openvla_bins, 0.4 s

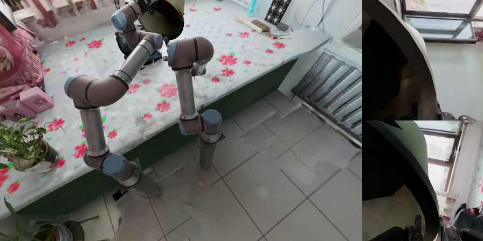R -124 -611 1137, -45 -85 28, 16 23 96, 26. L -138 -711 866, 55 -75 37, -10 -50 -86, 26. Camera 1016, -8 -53 -84

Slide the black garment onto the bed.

149 78 134 224 153 113 1 124 190 156 221 153 113 0
